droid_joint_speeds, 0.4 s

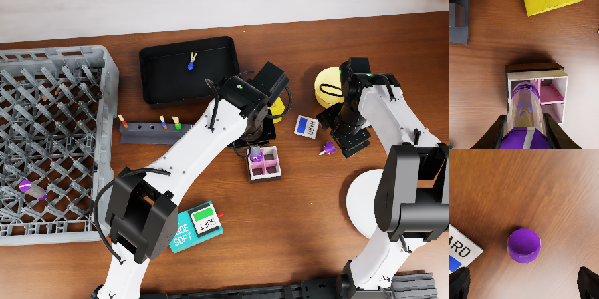R joints -5 110 79 -59 0 61, 351 -279 64, 0 0 -100, -90 -43 0, 76. L joints -42 125 115 -69 1 -47, 343 -68 129, 11 -14 -98, 6 -99 15, 26. Camera 21 11 915, 36 -2 -93, -8 -100 -1

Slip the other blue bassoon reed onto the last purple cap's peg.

[0.00, 0.00, 0.00, 0.00, 0.00, 0.00, 0.18, -0.13, -0.01, -0.05, 0.05, -0.25, -0.08, 1.00]
